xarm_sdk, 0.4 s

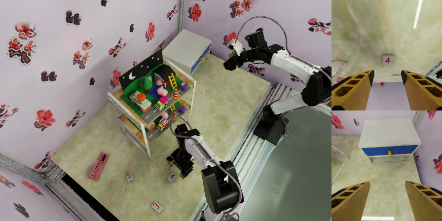R 333 -396 201, 74 1 -67, 1 -100 0, 69. L 242 203 60, 7 37 -93, -98 19 0, 57. Camera 119 448 1024, 31 -42 -86, -81 -59 0
right.set_servo_cartesian([333.0, -395.5, 200.5, -179.9, -47.9, 0.2])
right.set_gripper_position(630)
left.set_servo_cartesian([241.6, 202.5, 60.4, 179.9, 22.1, -100.8])
left.set_gripper_position(522)

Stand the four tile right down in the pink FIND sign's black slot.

right.set_servo_cartesian([332.9, -395.6, 200.4, -179.8, -47.8, 0.2])
right.set_gripper_position(638)
left.set_servo_cartesian([248.5, 203.9, 42.6, 181.6, 21.4, -100.6])
left.set_gripper_position(511)
